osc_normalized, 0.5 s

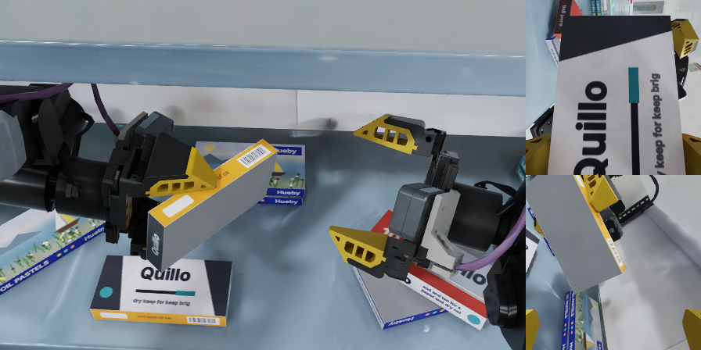R 256 -80 171, 30 95 2, 53 -18 83, 92. L 238 69 152, 0 -98 -19, -1 -19 98, 71. Camera -112 -11 558, 70 4 -72, 5 -100 0

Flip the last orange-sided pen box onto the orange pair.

[0.009, -0.086, -0.060, -0.087, 0.222, -0.087, -1.00, -0.039, 0.083, -0.107, 0.157, -0.523, -0.150, 0.34]
